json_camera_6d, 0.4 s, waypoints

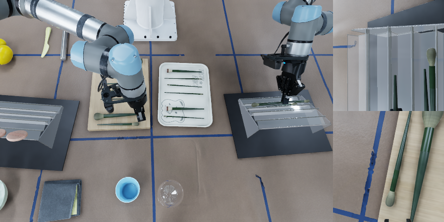R -96 15 802, 3 48 88, -26 -84 47, 27. L 450 -40 815, 1 90 44, -12 -43 89, 7. Camera 808, 6 -41 -91
{"right": {"position": [-0.096, 0.015, 0.802], "rotation": [-0.965, 0.241, -0.104, -0.262, -0.842, 0.473], "gripper": 0.027}, "left": {"position": [0.450, -0.040, 0.815], "rotation": [-0.993, 0.065, -0.099, -0.117, -0.432, 0.894], "gripper": 0.007}}

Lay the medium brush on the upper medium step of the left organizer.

{"right": {"position": [-0.158, 0.037, 0.799], "rotation": [-0.997, 0.014, -0.074, -0.043, -0.914, 0.403], "gripper": 0.027}, "left": {"position": [0.451, -0.040, 0.814], "rotation": [-0.993, 0.062, -0.096, -0.113, -0.432, 0.895], "gripper": 0.000}}
